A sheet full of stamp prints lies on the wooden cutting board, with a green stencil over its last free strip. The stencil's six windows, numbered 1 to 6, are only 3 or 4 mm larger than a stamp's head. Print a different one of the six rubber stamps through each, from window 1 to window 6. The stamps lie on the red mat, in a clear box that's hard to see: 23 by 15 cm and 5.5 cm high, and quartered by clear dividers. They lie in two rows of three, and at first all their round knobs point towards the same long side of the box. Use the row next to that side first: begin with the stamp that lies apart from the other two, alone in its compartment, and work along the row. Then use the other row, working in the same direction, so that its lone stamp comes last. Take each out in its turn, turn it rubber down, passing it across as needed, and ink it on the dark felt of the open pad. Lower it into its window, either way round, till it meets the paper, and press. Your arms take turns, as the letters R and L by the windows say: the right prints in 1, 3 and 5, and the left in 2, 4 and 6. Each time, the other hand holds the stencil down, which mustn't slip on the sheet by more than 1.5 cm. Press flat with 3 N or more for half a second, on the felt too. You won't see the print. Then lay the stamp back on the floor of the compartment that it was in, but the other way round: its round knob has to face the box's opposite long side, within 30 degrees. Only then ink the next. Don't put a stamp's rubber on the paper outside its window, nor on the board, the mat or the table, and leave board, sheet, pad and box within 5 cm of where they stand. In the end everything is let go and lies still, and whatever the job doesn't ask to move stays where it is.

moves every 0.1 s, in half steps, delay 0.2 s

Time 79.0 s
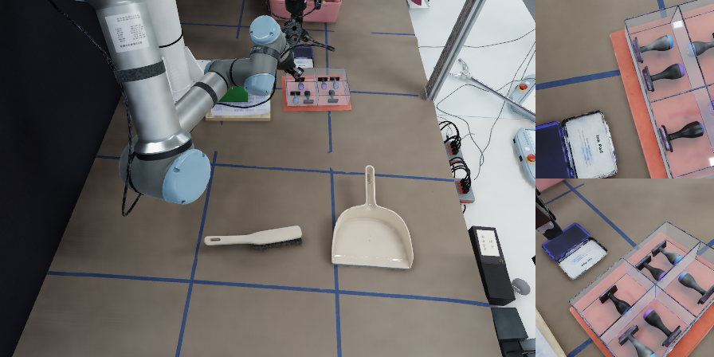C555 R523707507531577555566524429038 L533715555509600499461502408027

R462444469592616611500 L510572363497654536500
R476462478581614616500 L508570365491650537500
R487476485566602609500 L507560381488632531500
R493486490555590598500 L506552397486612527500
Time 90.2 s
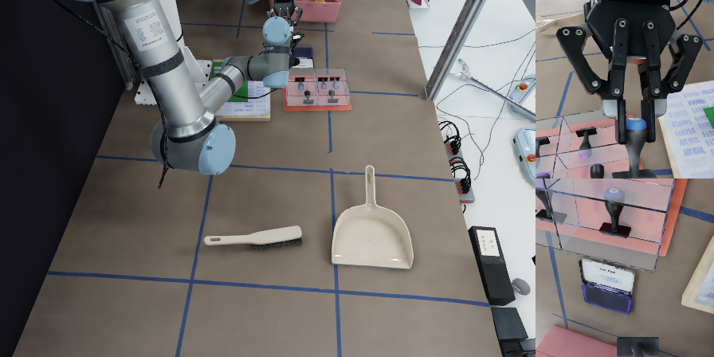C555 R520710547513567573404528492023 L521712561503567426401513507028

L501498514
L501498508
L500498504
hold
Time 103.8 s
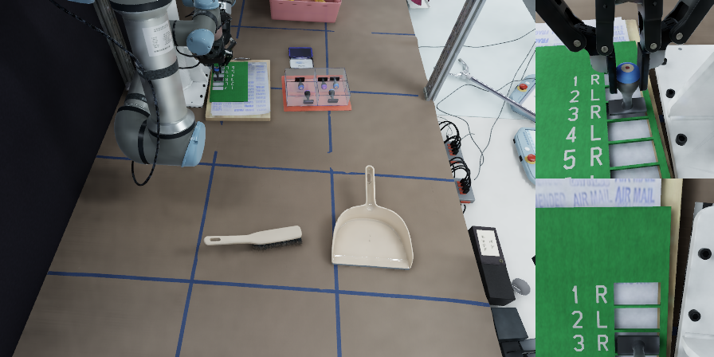C555 R456736542500598517400501497023 L457745563495574433400500508000

R500508494 L498506502
R500508494 L498506502
R500508494 L498506502
R500506494 L498506502
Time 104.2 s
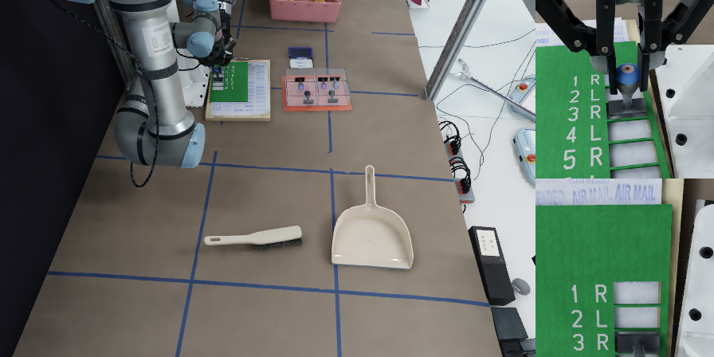C555 R456736542500598519400501497023 L457745563495574433400500508000

R500506494 L498506502
R500506494 L498506502
R500506494 L498506502
R500506494 L498506502
R500506494 L498506502
R500506494 L498506502
R500506494 L498506502
R500506494 L498506502
R500506494 L498506502
R500506494 L498506502
R500502496 L498506502
R500498500 L498506502
R500476500500500500490 L500502500
R502454500 L500496500
R518442501506502498490 L500476500
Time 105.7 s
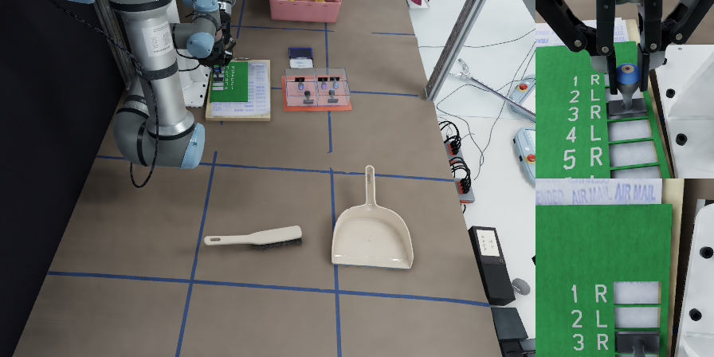C555 R456736542500598519400501497023 L457745563495574433400500508000

R534434503512504497490 L500456500
R583434508526510494490 L514446501
R623436509538514493490 L528444502500500498500
R665436514552520492490 L572440503498500494529
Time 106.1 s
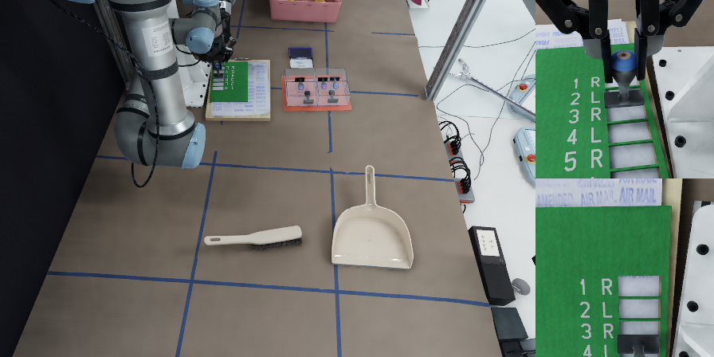C555 R459730542501598522400502498023 L457742563495574433400500508000

R694434514562522491490 L610436502495500492529
R714434514566524491490 L653428503493500490529
R724430514570524491490 L681420503491500489529
R725430511570524493490 L701414503489500489515
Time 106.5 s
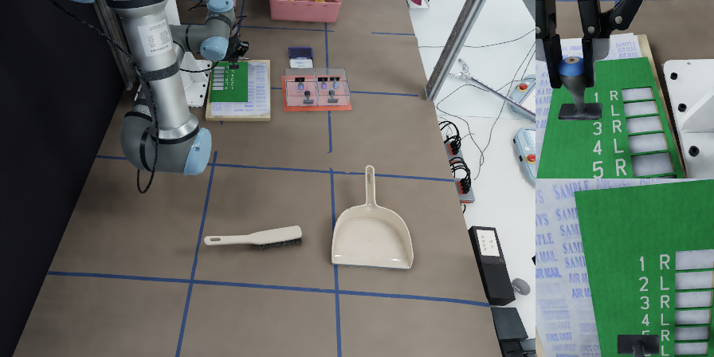C555 R479722544507590543400504507023 L466735563496573432400502508013

R723430510572522495490 L711412504489502487500
R693438508562518495490 L717410506489502487500
R665444506554514498490 L719408506489502487500
R617460503538510497490 L701416505489500489500
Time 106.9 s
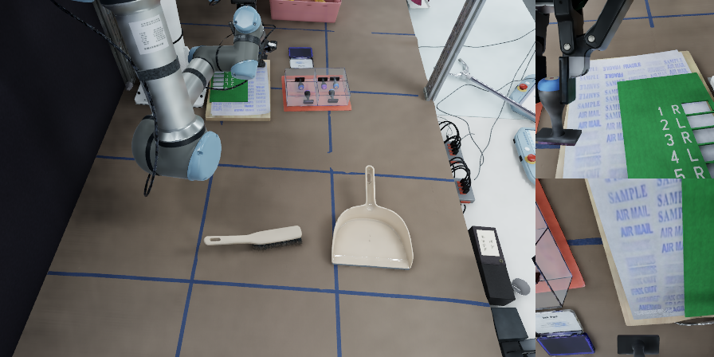C555 R505715546515574566402503519023 L490725563500570429401507508028

R576472500524506498490 L685422504491500489500
R544484501514504499490 L639442504493500492500
R524490500506502500490 L600458503496500494500
R514494501 L562474501
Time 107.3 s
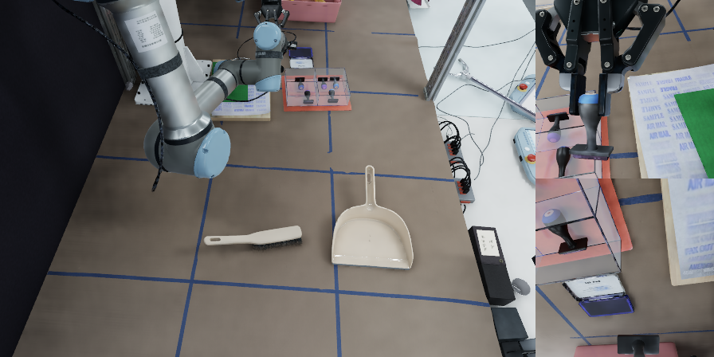C555 R519710547518563576403501523023 L514715564503567426401512507028

R508496501 L534486501
R506498502 L518492501
L508496499
L504498500
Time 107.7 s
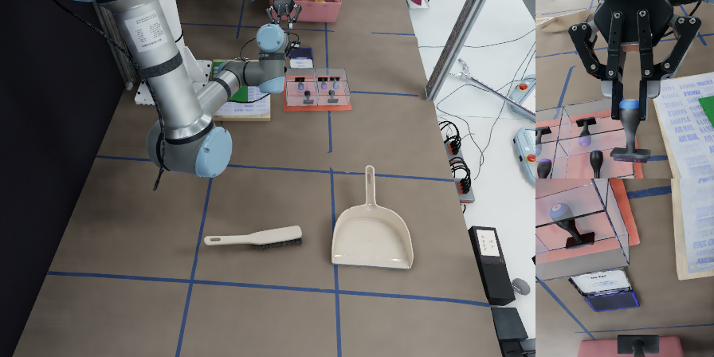C555 R520710547519562576403501523023 L521712564504567425401514507028

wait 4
L500496496
L497492492
L496480472
L493470454
L493482436
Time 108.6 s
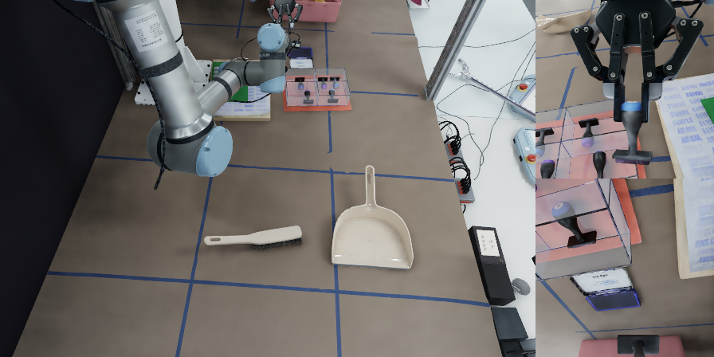C555 R520710547519562576403501523023 L521711564504567425401514507028

L492498424
L494520422
L497538426
L498538442
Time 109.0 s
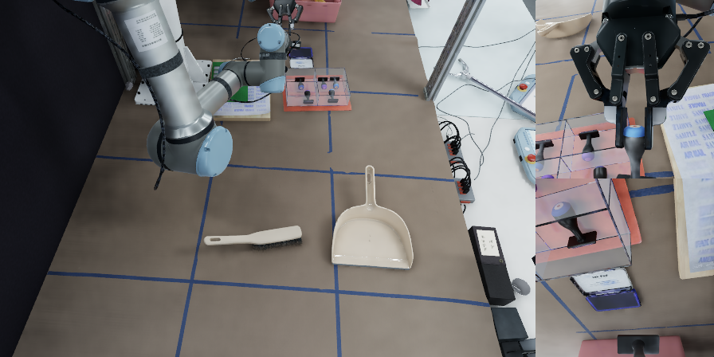C555 R520710547519562576403501523023 L521709556504566425401514507028

L497534456
L498522472
L497514482
L497508490502500500471
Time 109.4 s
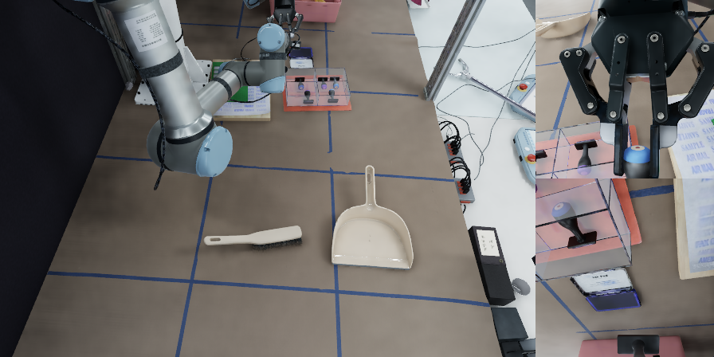C555 R520710547519562576403501523023 L521713550504567425401514507028

L498504494502500500471
L496504498502500500471
L496502498
L498500498500500500485
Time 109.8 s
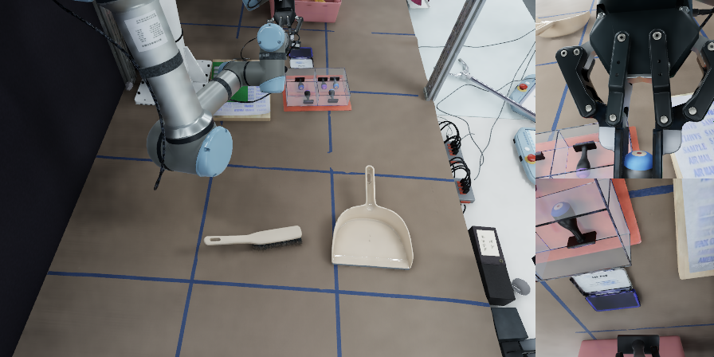C555 R521710547519562576403501524023 L521714549504567426401514507015

L498500500500500500486
L500500500500500500486
L500500500500500500486
R498498500502500500515
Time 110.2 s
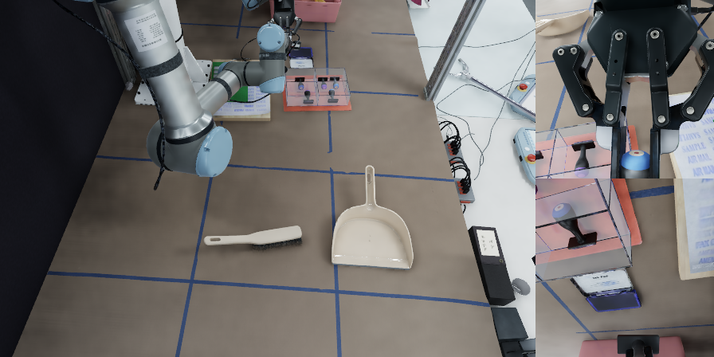C555 R520710547519562576403501523023 L521714549504567426401514507013

R498498500502500500515
R498494496502500500515
R497490490502500500515
R492472469500500500515
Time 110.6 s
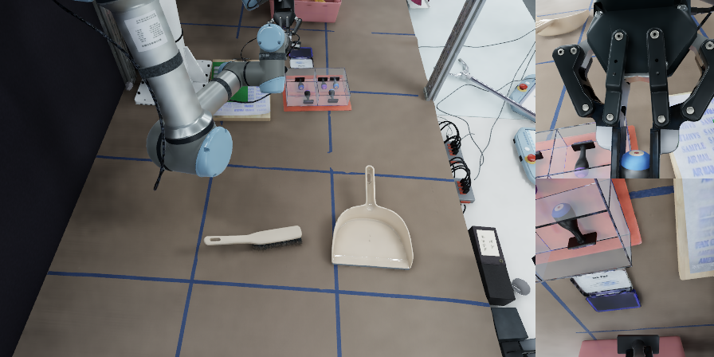C555 R520710547519562576403501523023 L521714548504567426401514507013

R488458447
R490448421492498499500 L500500498500498504490
R491444400486496497500 L500502496501494508490
R501456372461480489500 L505506488508474531490
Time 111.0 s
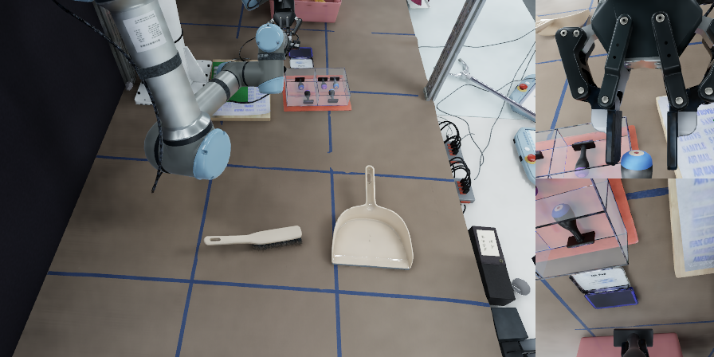C555 R519706543518562576403500523038 L521714548504567426401514507013

R511470349440466480500 L510512477514454553490
R521482318419462486500 L517520465524424580490
R527492293404466497500 L525524456532400602490
R532496277394476510500 L528530448539380615490
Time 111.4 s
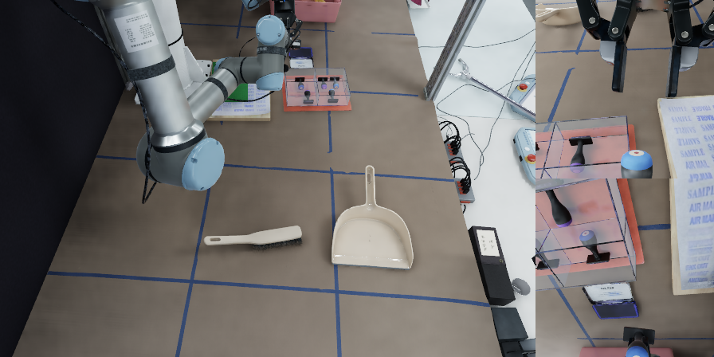C555 R519702528516573566401509513038 L521715546503570429400499495013

R531496267391486520500 L530532444543366621490
R528494281399492523500 L532532441547354619490
R525492296407496523500 L532532440552346612490
R516492340427498519500 L532532440556340606490
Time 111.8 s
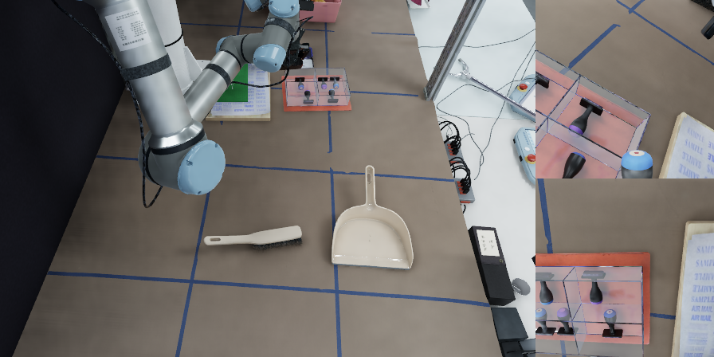C555 R523702504508594532400509500038 L524719540498581442426460446013

R512492385449500514500 L532532440557336598490
R507492429469500508500 L532532440561330590490
R505494460482500503500 L530530440562328582490
R505494480492500501500 L530530440565324571490
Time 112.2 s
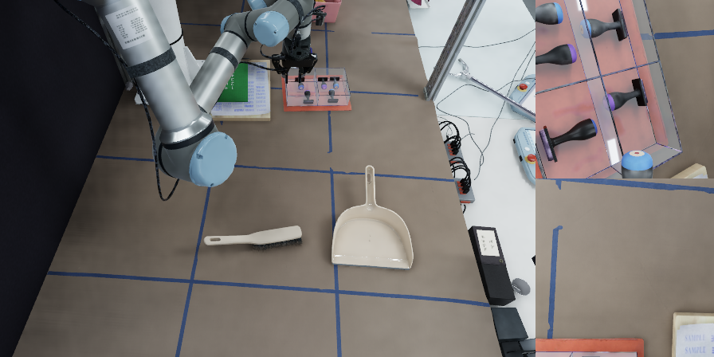C555 R525702486501600504400501497038 L528724532492591460497459409013

R503496488 L530530440569322563490
R504496494 L530530442572322553490
R504498496 L528528440573324545490
R504498496 L524526446567344533490
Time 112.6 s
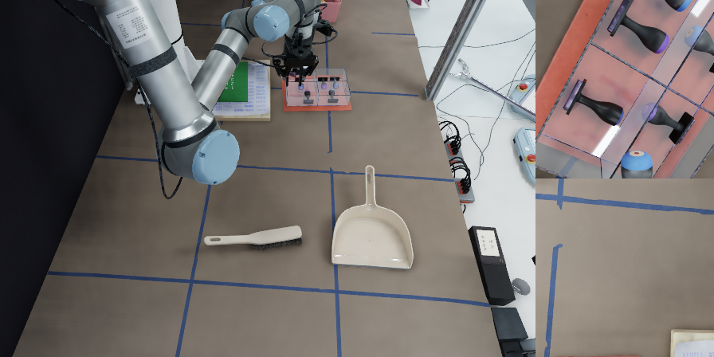C555 R525701484500600501400500497038 L531728525486597478569494428013

R502500496 L519522453560364526490
L514514467545402515490
L508510477531434510490
L505506488518460505490
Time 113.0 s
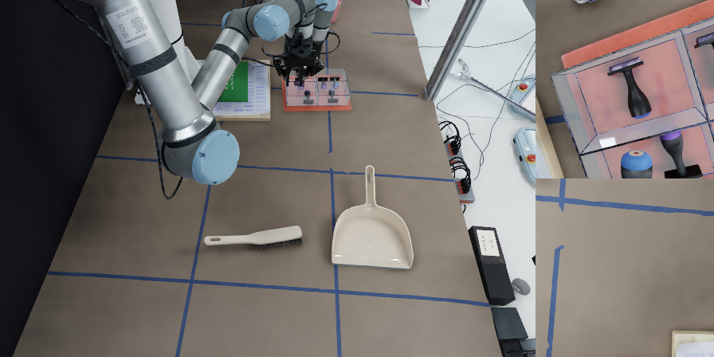C555 R525701483500600500400500497038 L534731519480598495597519484013

L502504494510480501490
L500502496504490502490
hold
hold
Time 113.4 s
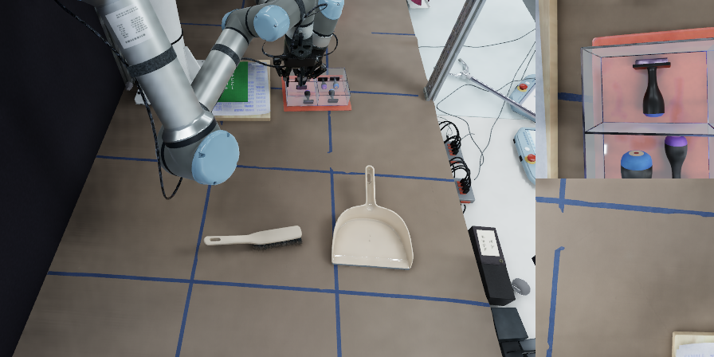C555 R525701483500600500400500497038 L535731517479598499598521502013

hold
hold
hold
hold
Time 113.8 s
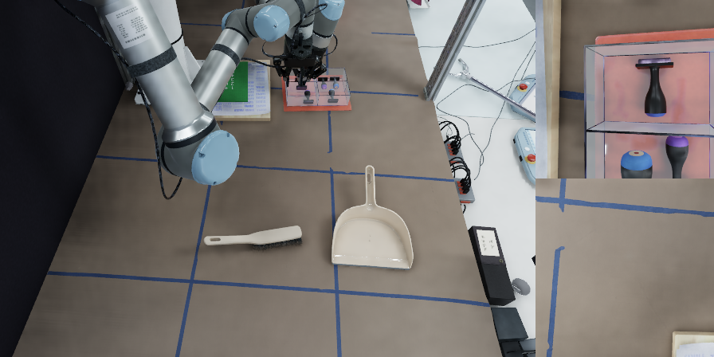C555 R525701483500600500400500497038 L535732517479598499598521503013

L500504500
L500508500502500498490
L496526498
L492546499
L486570499
L482588499
L482590499
L482586501
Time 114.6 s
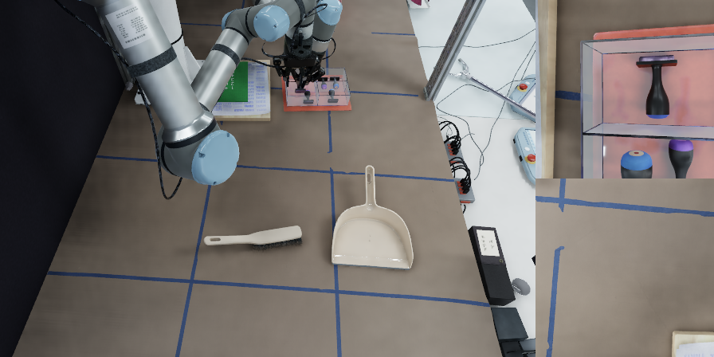C555 R525701483500600500400500497038 L534737517479598500598521503013

L486566503
L492546503
L496528502500500500514
L498516502500500500514
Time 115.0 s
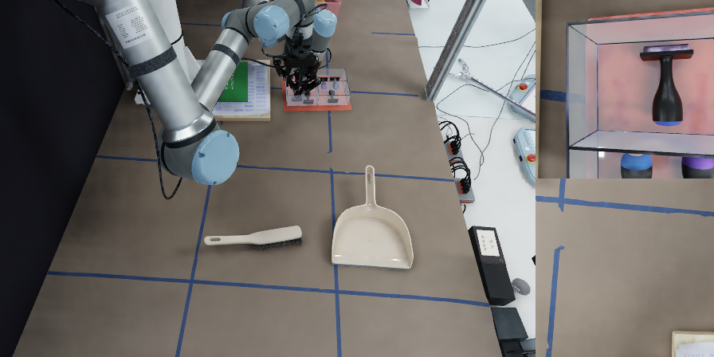C555 R525701483500600500400500497038 L532747517479598500598521503013

L500508500500500500514
L500504500500500500514
L500502500500500500509
hold
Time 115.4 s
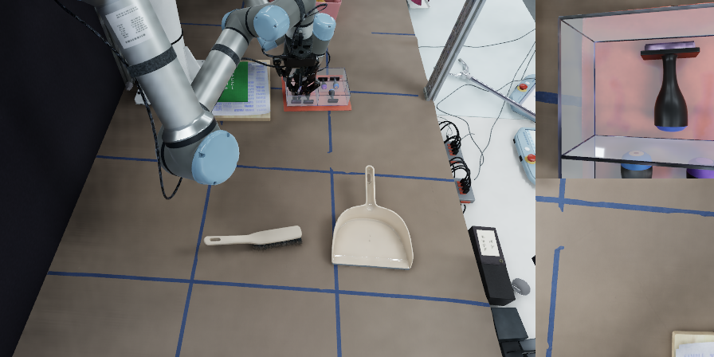C555 R525701483500600500400500497038 L531749517479598500598521503027

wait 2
L502492500
L502486500
R502500502 L510454499
L516422501
R511508517 L525392506496504498500
R522516530500500498500 L527370512494510498500
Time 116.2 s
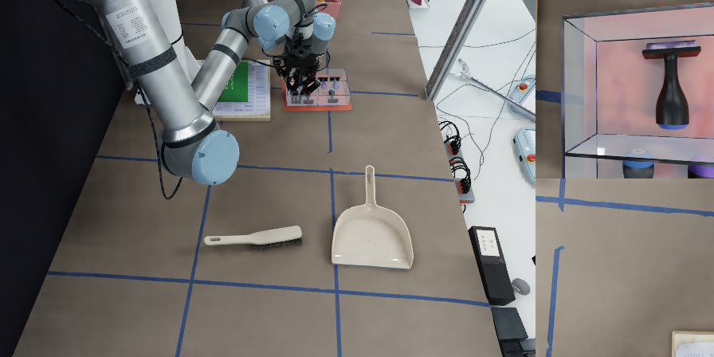C555 R525701483500600500400500497038 L531746517479598500598521503027

R547534567500500494484 L515372539475534494500
R570550599499502490484 L503380566459556489500
R590566630499502486484 L484388607438564478500
R606576653499502484490 L468394641424564470500
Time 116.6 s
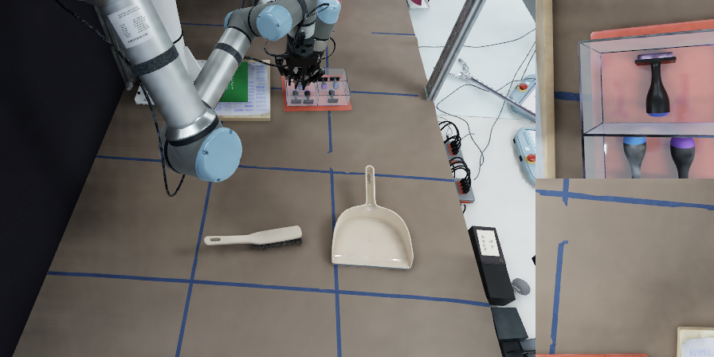C555 R529703488502600500400502497038 L534731518480598496598519494027

R613582666501502482493 L454394666413544466511
R617586674501502482500 L445390683407526467511
R619586676501502480500 L440388691408510471511
R621588678501502480500 L436386693406500475511
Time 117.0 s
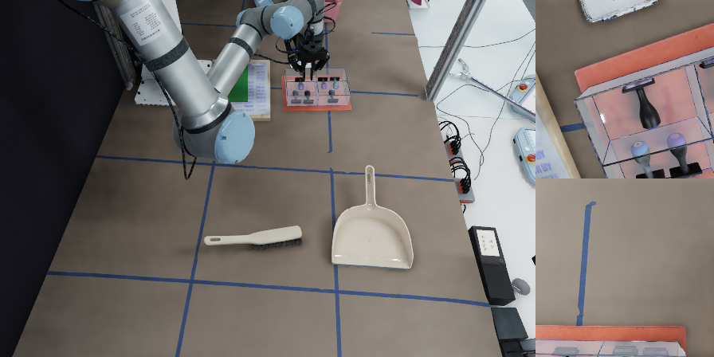C555 R542713506508600500400508498022 L531720535488594468594501467027

R619586676501502480500 L441396675416496478500
R617584674501502482500 L447406656427494483500
R601574651501502484500 L460428615447496488500
R588564630501500486500 L474450580463496493500
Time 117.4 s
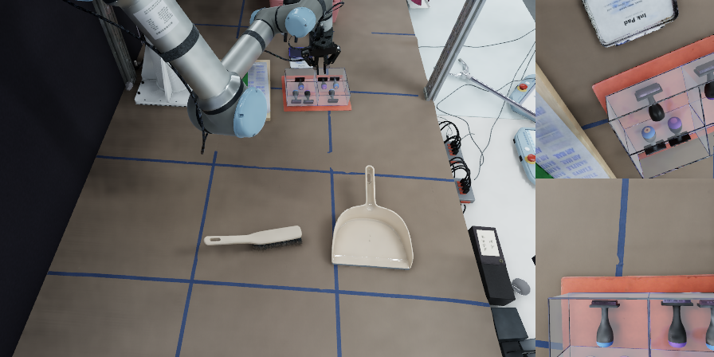C555 R557723527517599500401517499022 L524708556497577436593479471037

R561544592501500490500 L484468549478498496500
R539530561500500494500 L492482529488498497500
R521516535 L497490516494500498500
R511508519 L501494508
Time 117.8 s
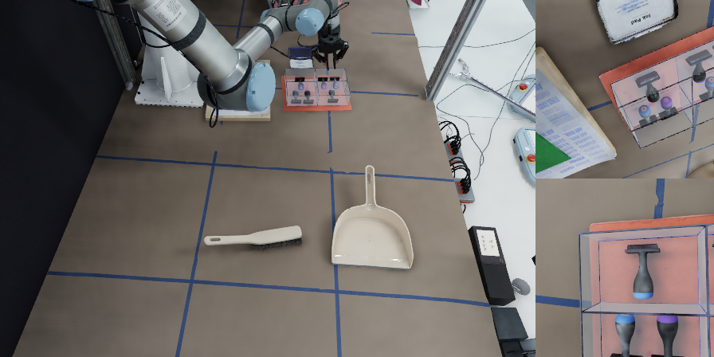C555 R566730541522598500402522499022 L520703565500566425593472475037

R505504510 L500496506
R502502506 L502498504
L502498504
hold
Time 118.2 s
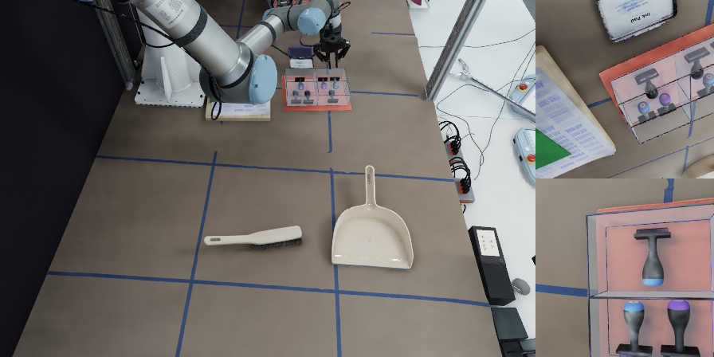C555 R568731544522597499403522499022 L520702566500565424593472476037

hold
hold
hold
hold
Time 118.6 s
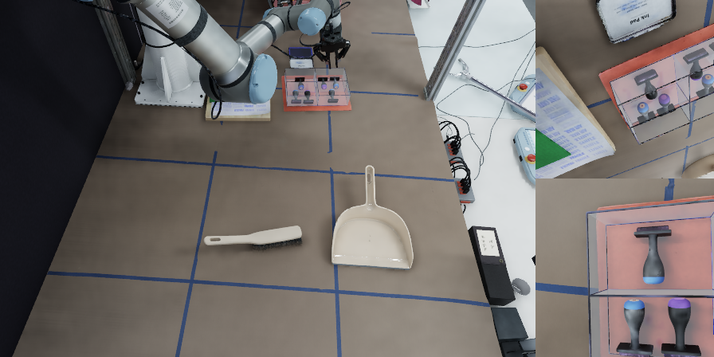C555 R568731544522597500403522499022 L520702566500565424593472476037

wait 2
R504506494
R507514487502500502500
R511536485
R517560483
R523580484
R525594488
R524586494
